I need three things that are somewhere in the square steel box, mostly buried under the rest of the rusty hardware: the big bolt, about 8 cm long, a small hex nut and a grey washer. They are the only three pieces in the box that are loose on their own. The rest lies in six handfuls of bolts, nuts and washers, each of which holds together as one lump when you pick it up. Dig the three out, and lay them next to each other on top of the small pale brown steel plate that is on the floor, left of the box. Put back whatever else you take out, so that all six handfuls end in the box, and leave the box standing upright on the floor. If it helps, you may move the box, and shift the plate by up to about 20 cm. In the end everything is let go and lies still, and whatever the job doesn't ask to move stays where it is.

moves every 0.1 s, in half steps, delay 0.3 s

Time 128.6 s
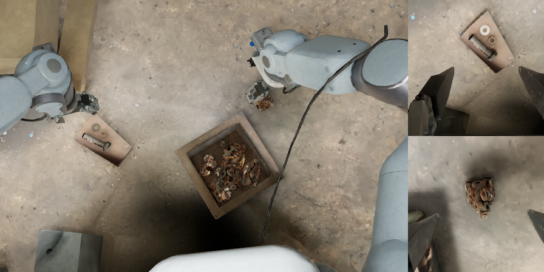C578 R539843353500600500588499548092e578695313 L427811331499600501597500526069e382686269

R500508500500482500474
R502528502502490500481
R502542502502498500495e470528499
R504536500e470522499
R505528506
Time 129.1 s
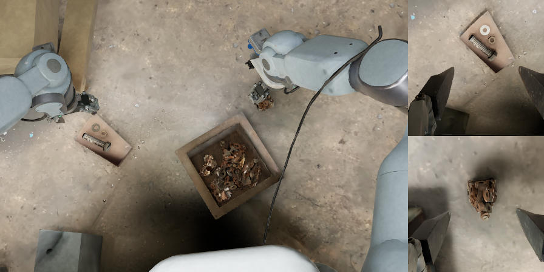C578 R539846354500600501584500554067e575696314 L427811331499600501597500526069e382686269

R505526510
R502526504
R502520504
R501510506
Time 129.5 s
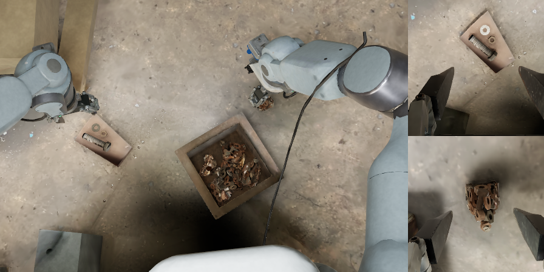C578 R539852353500600501584500554067e572700313 L427811331499600501597500526069e382686269

R501510506
R501512506
R502516502
R502516504e484510499
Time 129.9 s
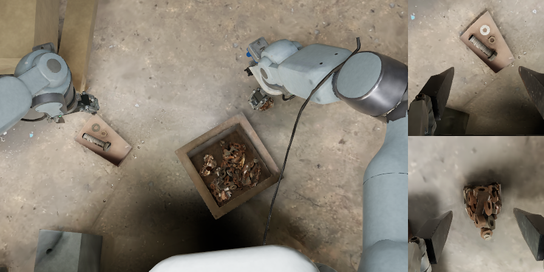C578 R539856353500600501584500554067e570704312 L427811331499600501597500526069e382686269

R500510504e484506501
R503504506500500498460
R504500504500500500460
R500500504500500500460
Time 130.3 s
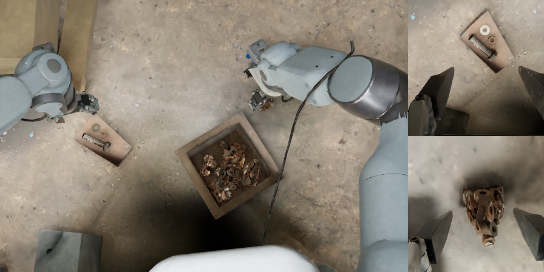C578 R539858353500600500584500555067e568706312 L427811331499600501597500526069e382686269

R502500502502500500463
R502500502502500500463
R502500502500500500463
hold
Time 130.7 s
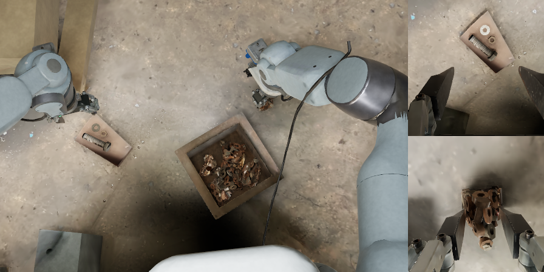C578 R539859353500600500584500555038e567706312 L427811331499600501597500526069e382686269

hold
hold
hold
R500472500
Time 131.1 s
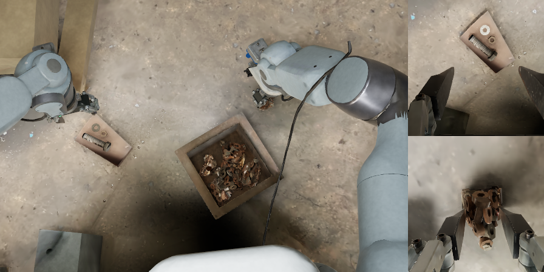C578 R539859354500600501584500554038e567705312 L427811331499600501597500526069e382686269

R500446500498502498490
R497408506498506500490
R493388507
R479386488498504500490
R465392467494506497490
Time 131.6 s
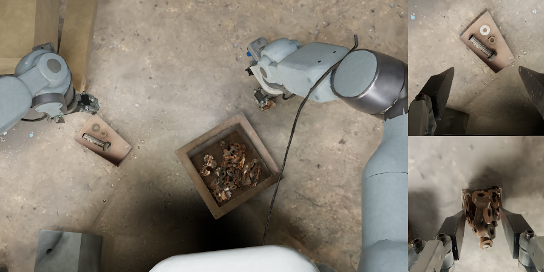C578 R540849353502600499585499553038e570697314 L427811331499600501597500526069e382686269

R448434447494504499490
R449472445496504500490
R449492437494504499490
R459492460
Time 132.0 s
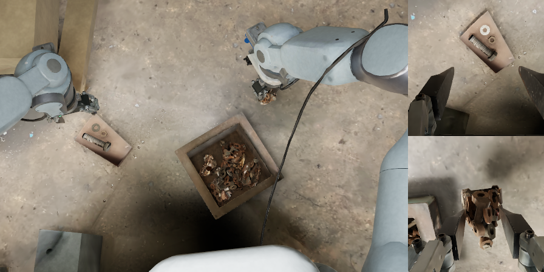C578 R535830349503600498587498549038e574683316 L427811331499600501597500526069e382686269

R461494466500502502490
R457498458498506500490
R443500443
R459500460498502500490
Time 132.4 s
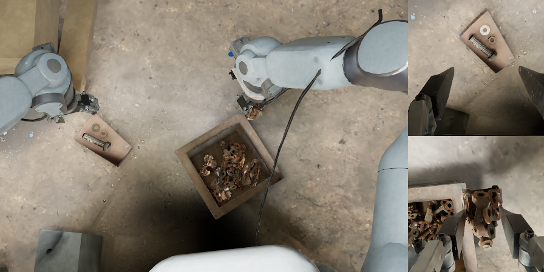C578 R529830339504600495588499547038e573681316 L427811331499600501597500526069e382686269

R464502457496504500490
R458502454498504498490e506534497
R451502446496502500490e510544495
R456502452496504504490
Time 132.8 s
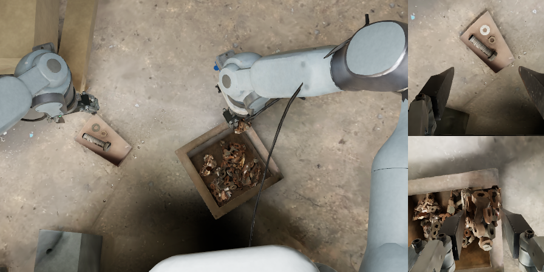C578 R521830331505600493590498545038e569682317 L427811331499600501597500526069e382686269

R469500467498504502490
R472500473e508532495
R474500474498502500490e515540491
R480500476
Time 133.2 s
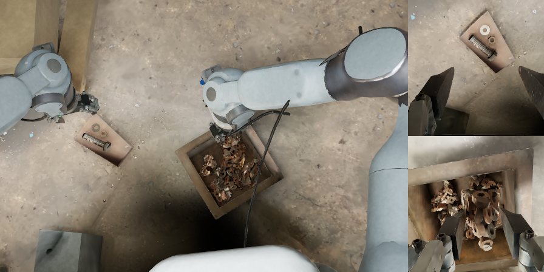C578 R514831322506599492591498542038e570688316 L427811331499600501597500526069e382686269

R481498484
R485498489498502500490
R485500487e515530491
R485500489e521536490
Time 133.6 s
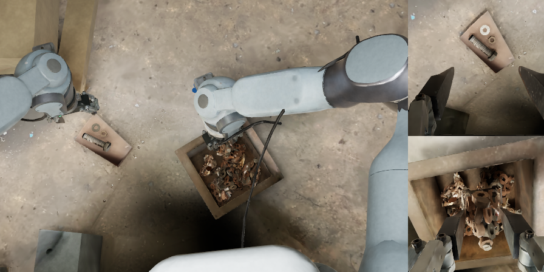C578 R510831317507599491591498542038e571693315 L427811331499600501597500526069e382686269

R487500485
R489498491
R492498497
R494498499e506510497
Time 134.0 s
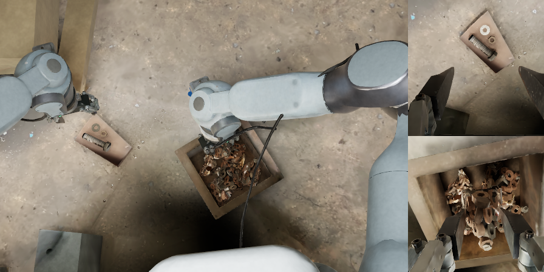C578 R508831315507599490591497541038e572698314 L427811331499600501597500526069e382686269

R494498499e508510497
hold
hold
hold
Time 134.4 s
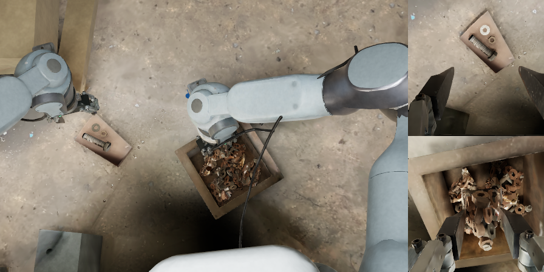C578 R507831314507599490591498541038e572699314 L427811331499600501597500526069e382686269

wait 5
R500506500
R500512500
R500514500
R500516498e507524493
R500516498e507528491
R498514498
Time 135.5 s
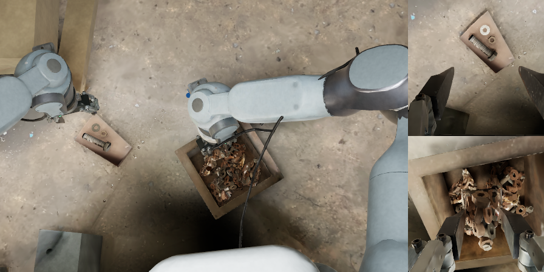C578 R507832314506599490591498541038e573701313 L427811331499600501597500526069e382686269

R498514502
R498516502
R498514498
R498514498498502500490
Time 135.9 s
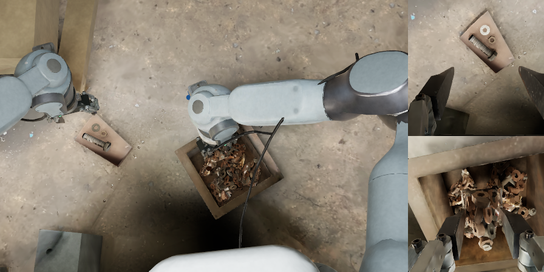C578 R507835314507599490591498541038e574704312 L427811331499600501597500526069e382686269

R498516500
R498516500e499520494
R498516500e499520494
R496516502
